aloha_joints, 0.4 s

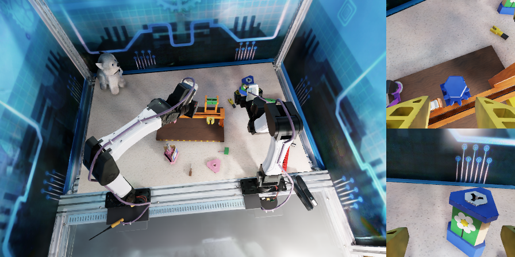R joints -1 111 34 69 -1 -5, 467 -307 108, 99 1 -14, 2 -100 9, 79. L joints -48 94 85 -38 -16 -14, 332 -3 235, 64 -31 -71, -47 -88 -4, 37. Camera -185 9 982, 46 -2 -89, -9 -100 -2
[-0.846, 1.641, 1.483, -0.666, -0.274, -0.244, 0.40, -0.016, 1.940, 0.586, 1.211, -0.016, -0.091, 0.85]

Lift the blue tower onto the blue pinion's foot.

[-0.836, 1.646, 1.492, -0.667, -0.232, -0.241, 0.40, -0.009, 2.135, 0.580, 1.457, 0.108, 0.000, 0.86]
